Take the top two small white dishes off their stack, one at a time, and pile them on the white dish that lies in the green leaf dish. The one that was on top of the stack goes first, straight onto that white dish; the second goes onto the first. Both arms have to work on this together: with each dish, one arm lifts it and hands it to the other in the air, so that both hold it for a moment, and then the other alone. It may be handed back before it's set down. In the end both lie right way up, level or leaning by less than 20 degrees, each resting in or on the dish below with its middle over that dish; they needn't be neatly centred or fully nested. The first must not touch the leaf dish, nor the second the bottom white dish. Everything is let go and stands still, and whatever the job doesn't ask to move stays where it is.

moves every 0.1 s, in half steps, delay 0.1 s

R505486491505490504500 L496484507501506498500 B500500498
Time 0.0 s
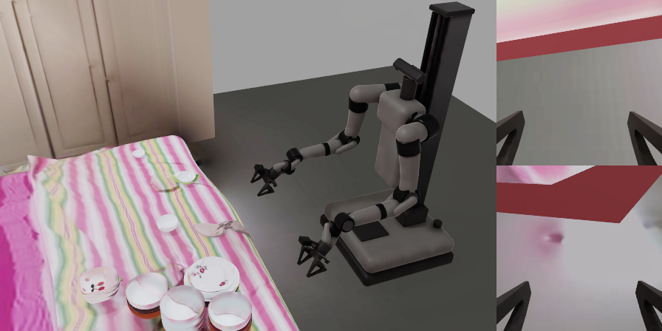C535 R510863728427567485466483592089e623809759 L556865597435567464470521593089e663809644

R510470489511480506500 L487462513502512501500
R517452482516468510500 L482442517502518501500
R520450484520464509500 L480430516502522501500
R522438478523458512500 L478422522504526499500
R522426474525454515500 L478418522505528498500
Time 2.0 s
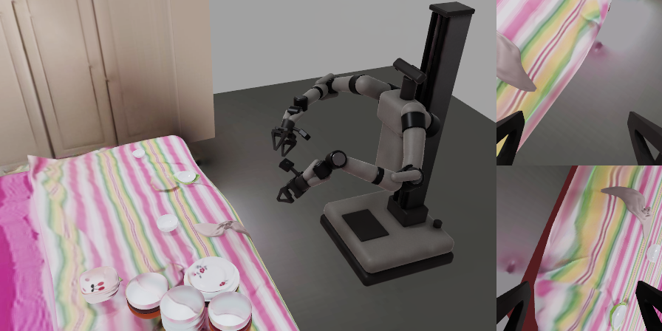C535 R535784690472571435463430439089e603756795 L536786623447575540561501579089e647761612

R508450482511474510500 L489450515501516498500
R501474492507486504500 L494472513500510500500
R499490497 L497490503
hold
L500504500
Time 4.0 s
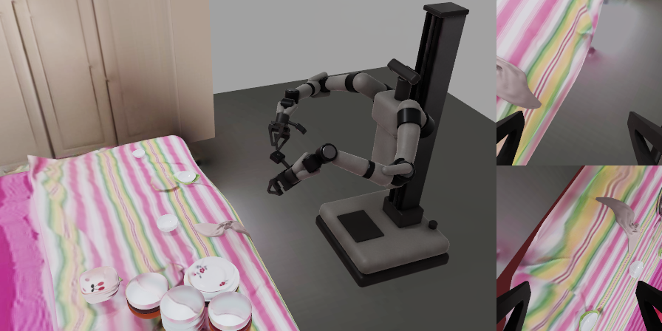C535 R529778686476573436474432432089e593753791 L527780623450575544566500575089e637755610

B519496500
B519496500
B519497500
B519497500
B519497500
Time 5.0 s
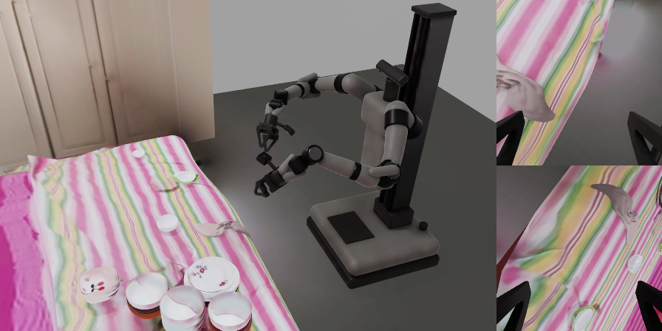C535 R517778683476573436474432432089e581753788 L515780621450575544566500575089e624755608

B519497500
B519497500
B519496500
B519496500
B519496500
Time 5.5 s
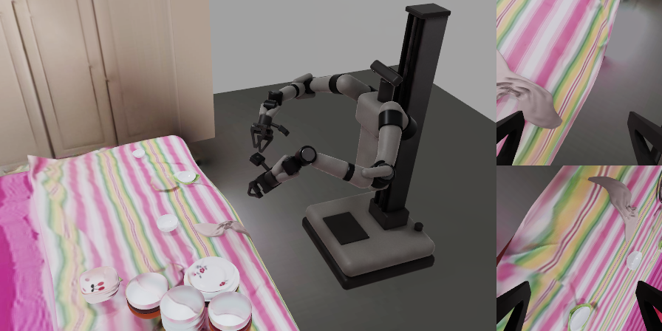C535 R511778682476573436474432432089e575753787 L509780619450575544566500575089e618755607

B519496500
B519497500
B519497500
B519497500
B519496500
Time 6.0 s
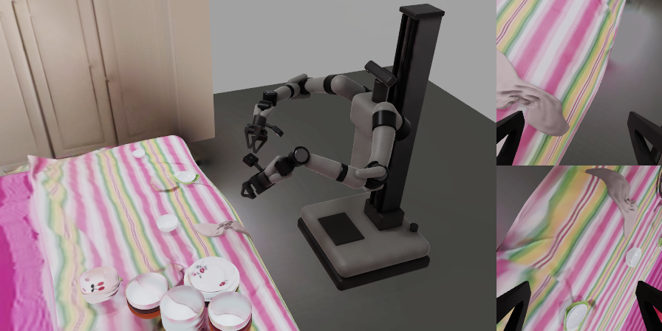C535 R505778681476573436474432432089e569753786 L503780618450575544566500575089e612755605

B520496500
B520496500
B520496500
B519497500
B519497500
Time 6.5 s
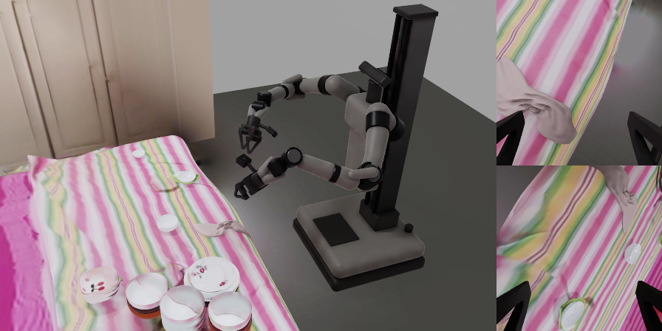C535 R498778680476573436474432432089e562753784 L496780617450575544566500575089e606755604

B519497500
B519496500
B519496500
B519496500
B519496500
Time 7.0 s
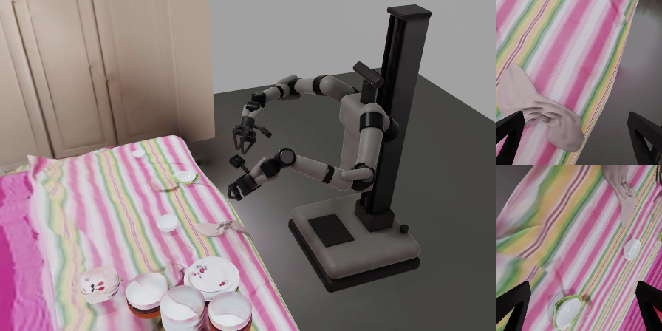C535 R492778678476573436474432432089e556753783 L490780616450575544566500575089e600755603

B519497500
B519497500
B519497499
B519496500
B520496500
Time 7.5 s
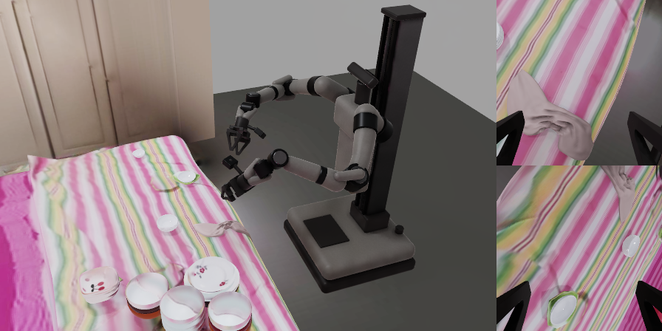C535 R486778677476573436474432432089e550753782 L484780614450575544566500575089e594755602

B520496500
B520496500
B519497500
B519497500
B519497500
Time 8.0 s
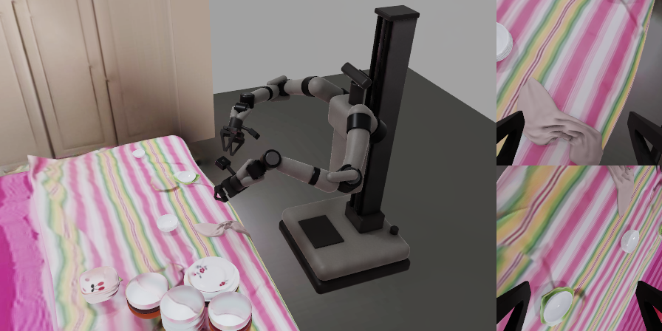C535 R480778676476573436474432432089e544753781 L478780613450575544566500575089e588755600

B519496500
B519496500
B519496500
B519496500
B519497500
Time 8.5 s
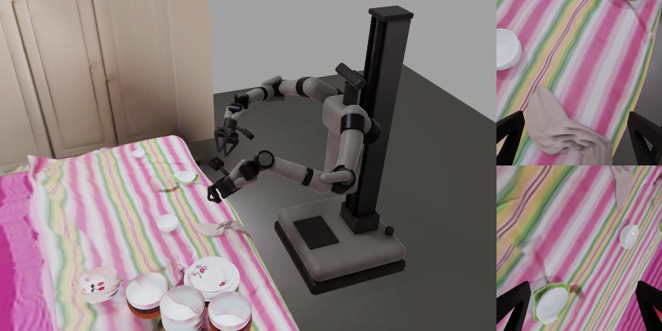C535 R474778675476573436474432432089e538753779 L472780612450575544566500575089e582755599

B519497500
B519497500
B520496500
B520496500
B520496500
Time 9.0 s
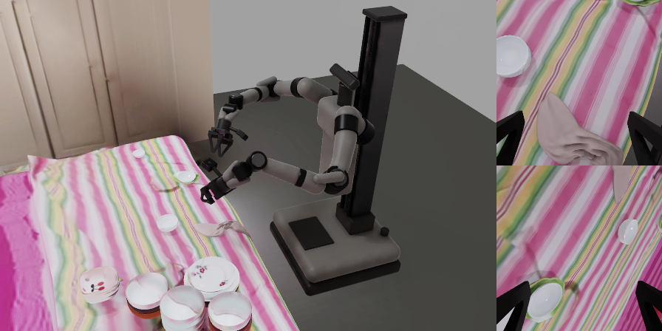C535 R468778673476573436474432432089e532753778 L466780611450575544566500575089e576755598

B519496500
B519497500
B519497500
B519497500
B519496500
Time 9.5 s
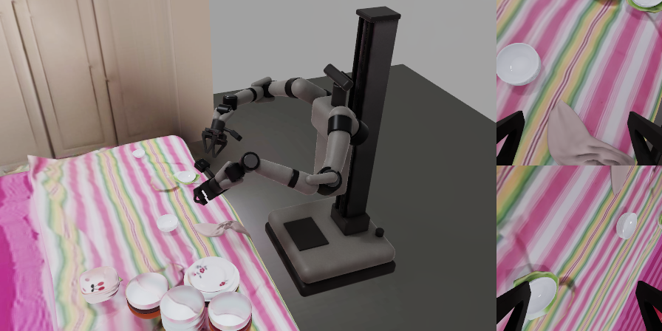C535 R462778672476573436474432432089e526753777 L460780609450575544566500575089e570755597

B519496500
B519496500
B519496500
B519497500
B519497500
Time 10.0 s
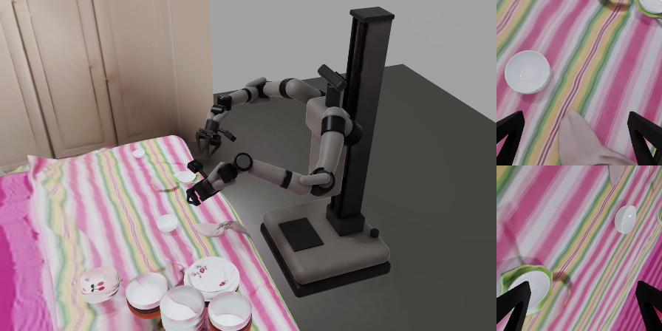C535 R456778671476573436474432432089e520753776 L454780608450575544566500575089e564755595

B519497500
B520496500
B520496500
B520496500
B519496500
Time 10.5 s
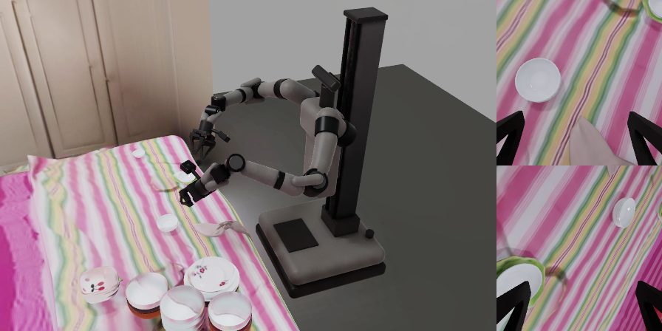C535 R450778670476573436474432432089e514753774 L447780607450575544566500575089e557755594

B519497500
B519497500
B519497500
B519496500
B519496500
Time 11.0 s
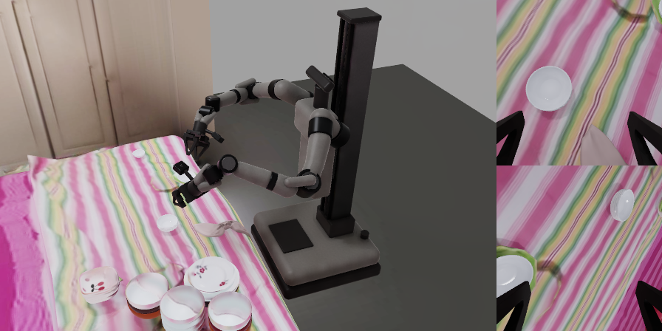C535 R444778668476573436474432432089e508753773 L441780606450575544566500575089e551755593

B519496500
B519496500
B519497500
B519497500
B519497500
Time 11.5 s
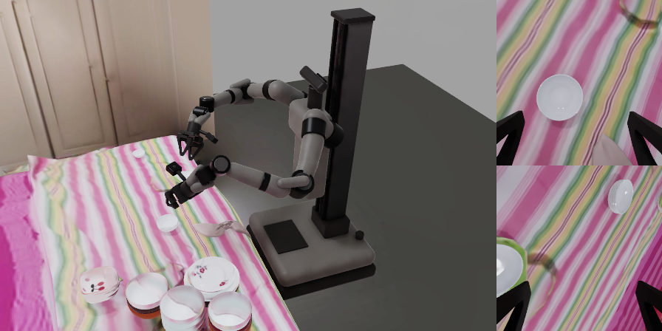C535 R438778667476573436474432432089e501753772 L435780604450575544566500575089e545755592

B519496500
B520496500
B520496500
B520496500
B519497500
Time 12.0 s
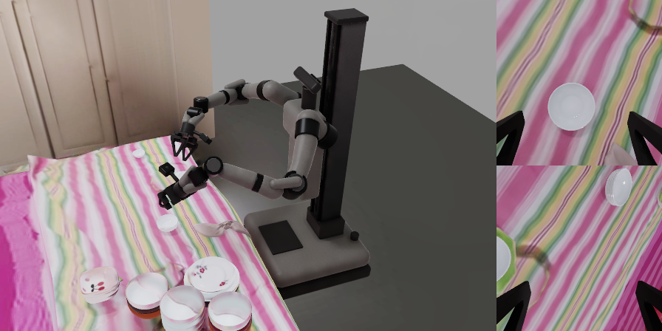C535 R431778666476573436474432432089e495753771 L429780603450575544566500575089e539755591

B519497500
B514497500
B509498500
B505498500
hold
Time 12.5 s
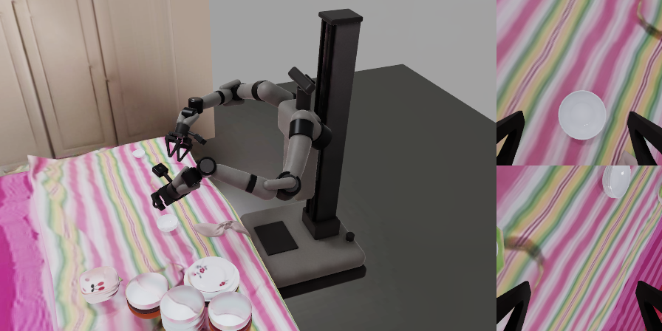C535 R427778665476573436474432432089e491754770 L425780602450575544566500575089e535755590

hold
hold
hold
R503502491499500502484 L500524506
R506504481499500502484 L499548515
R510506470500500500464 L501576517
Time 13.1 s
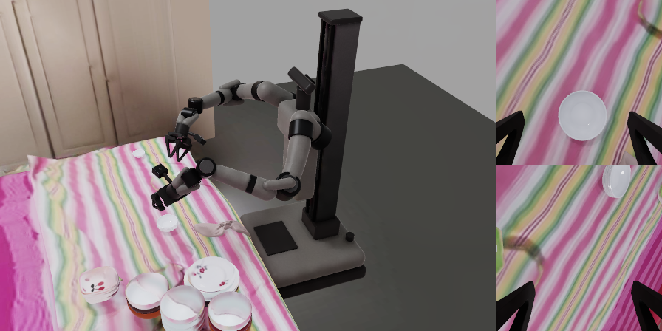C535 R427778664476573436474432432071e490754769 L425784603450575544566500576089e535757590

R512504464500500500474 L499588521
R512502466499500502468 L501582515500498500500
R510502472499500502484 L501570509
R508502484499500502492 L499536504
R503498492 L499512504
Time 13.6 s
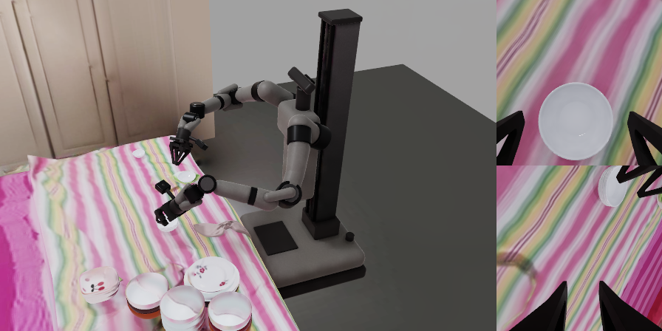C535 R429780658475573436474432432026e489757766 L426802605450575544565499576089e537766591

R501498496 L496496501
L496496499
L496496499
L496496499
L496498499
hold
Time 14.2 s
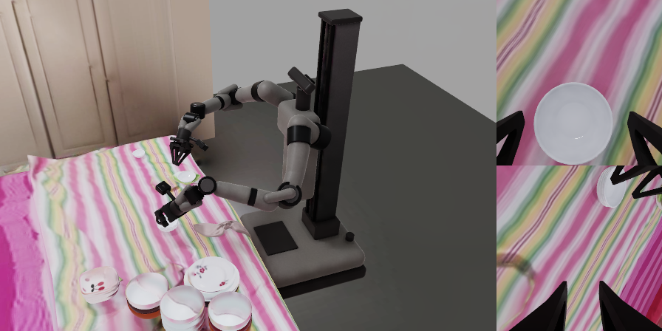C535 R429779657475573436474431432027e489757766 L425802605450575543565500576089e537767592

hold
hold
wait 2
L498510499
L498518499503502499500
L501526498
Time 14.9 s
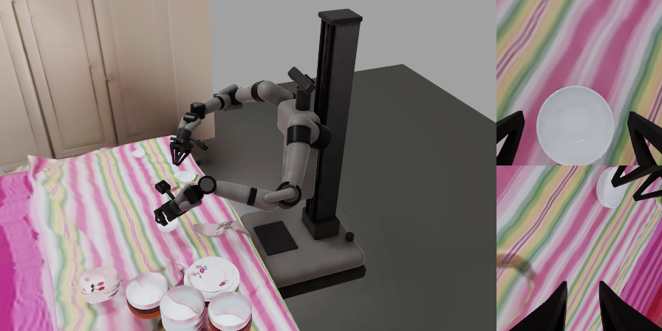C535 R429779657475573436474431432027e489757766 L424801606449574543566501576089e536767592

L503530497501498498500
L504526501
L503520503
L503510503
L502508501
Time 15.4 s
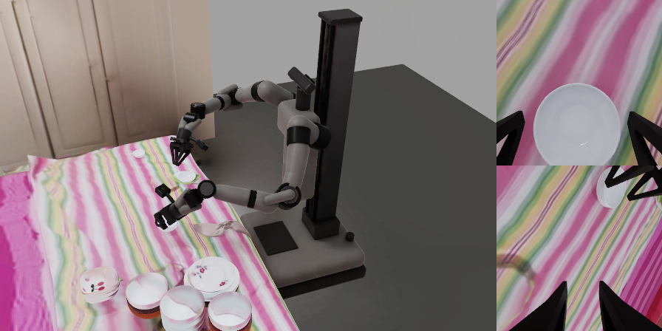C535 R429779657475573436474431432027e489757766 L424805605449574543565501576089e536768592

L502508501
L502508501
L502508501
L502508501
L503506499
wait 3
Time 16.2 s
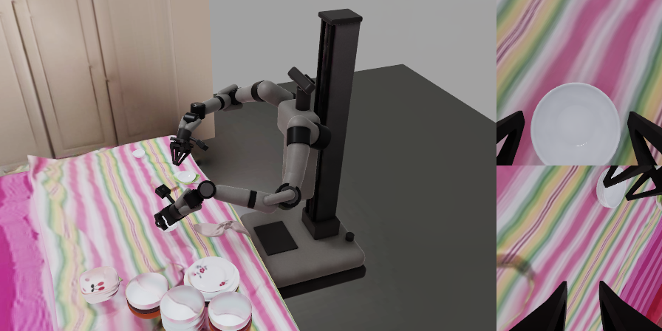C535 R429779657475573436474431432027e489757766 L424806606449574544565500576089e536769593

hold
L503502497
L506506494501502498500
L504504495
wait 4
L500494500
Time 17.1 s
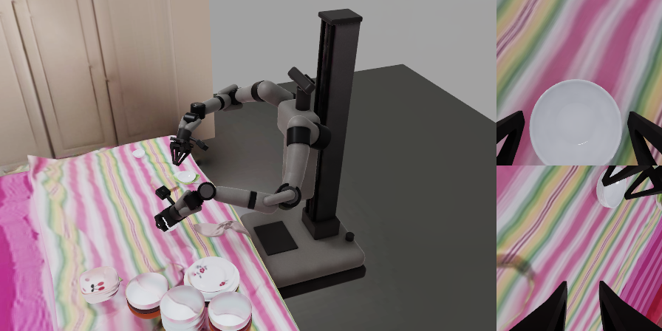C535 R429779657475573436474431432027e489757766 L425807605450574545566499575089e537769593

L498490499497500501500
L498492499
hold
hold
hold
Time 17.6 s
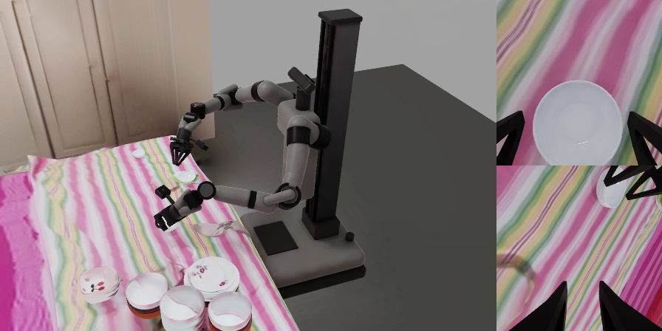C535 R429779657475573436474431432027e489757766 L424806605450575544566500575089e536768592

L502502501
L503506503
L502504505
L501502503
L501504503
hold
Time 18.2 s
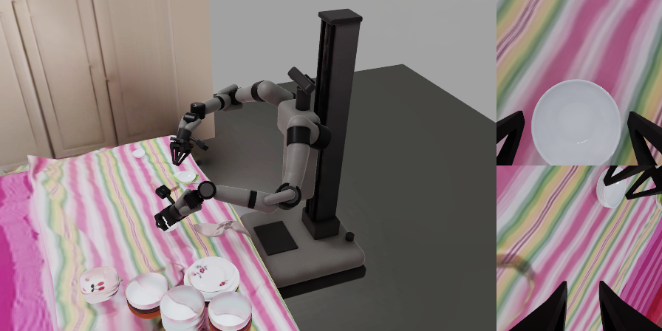C535 R429779657475573436474431432027e489757766 L425806605450575544566500575089e537768592

hold
hold
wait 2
L500500500503500499480
L500500500503500499480
L500500500500500500489
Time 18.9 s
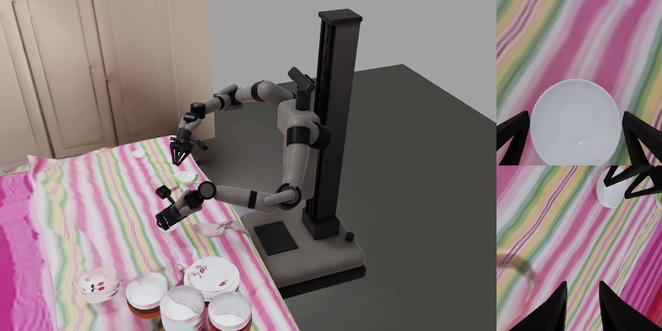C535 R429779657475573436474431432027e489757766 L425806605450575544566500575077e537769592

L500498500500500500492
L500500500501500498492
L500500500500500500492
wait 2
R498504499 L499490497
R496506499 L498478495
R495508496 L498462506500508500490
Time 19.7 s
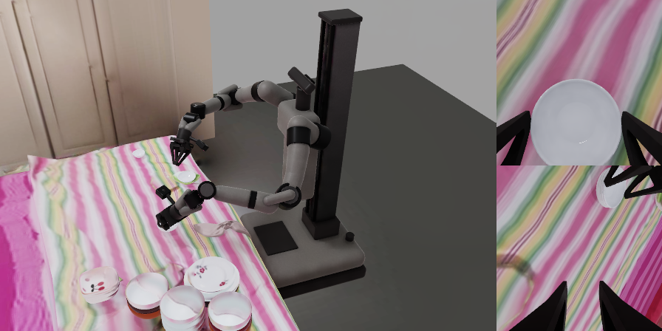C535 R430779657475573436474431432027e488758765 L425806605450575544566500575077e536768592

R496510494 L499452516500518500490
R496512494 L495442547499530502490
R496512492 L493444571499536502490
R494512494 L492452590499540502490
R494512492 L488456604499542502490
